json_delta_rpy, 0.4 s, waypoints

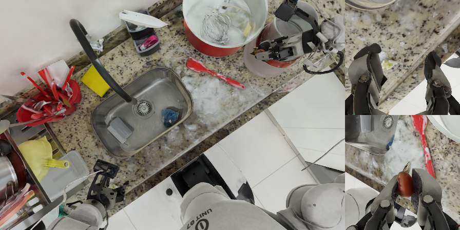R 384 -414 410, 40 56 -72, 26 -83 -50, 15. L 299 208 283, 12 -26 -96, -77 -63 7, 54. Camera 355 -72 937, 5 -3 -100, -56 -83 0

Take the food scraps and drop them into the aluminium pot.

{"right": {"position": {"x": 14.9, "y": -156.7, "z": 9.7}, "rotation": {"roll": -11.8, "pitch": -8.9, "yaw": -2.8}, "grip": 0.08}, "left": {"position": {"x": -16.1, "y": 61.3, "z": -27.0}, "rotation": {"roll": 7.1, "pitch": 3.4, "yaw": 18.4}, "grip": 0.46}}
